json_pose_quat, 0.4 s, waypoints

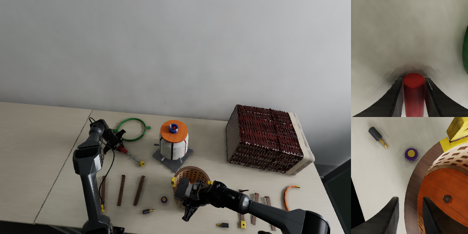R 144 -12 148, 16 42 -89, 92 -38 -1, 24. L 451 365 17, 6 -28 -96, 83 -52 20, 22. Camera -111 36 962, 66 2 -75, 6 -100 3
{"right": {"position": [0.144, -0.012, 0.148], "rotation": [0.135, -0.810, -0.538, -0.189], "gripper": 0.024}, "left": {"position": [0.451, 0.365, 0.017], "rotation": [0.137, 0.872, 0.469, -0.041], "gripper": 0.022}}

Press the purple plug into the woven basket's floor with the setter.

{"right": {"position": [0.142, -0.003, 0.186], "rotation": [0.160, -0.823, -0.499, -0.218], "gripper": 0.039}, "left": {"position": [0.428, 0.295, 0.111], "rotation": [0.232, 0.910, 0.326, 0.106], "gripper": 0.000}}
